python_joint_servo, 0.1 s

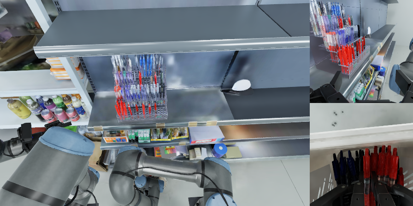R joints -14 -185 -106 23 88 -31, 234 36 83, 4 2 -100, 96 28 4, 14. L joints -19 -75 -125 -146 47 169, 326 290 884, 41 -89 -18, -91 -42 0, 88. Camera -44 -58 1525, 62 -3 -78, -5 -100 -1
right.servo_j([-0.244, -3.236, -1.844, 0.396, 1.539, -0.549])
right.gripper.move(0.014)
left.servo_j([-0.336, -1.306, -2.183, -2.546, 0.822, 2.953])
left.gripper.move(0.088)

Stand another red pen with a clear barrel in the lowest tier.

right.servo_j([-0.239, -3.233, -1.842, 0.392, 1.539, -0.545])
right.gripper.move(0.015)
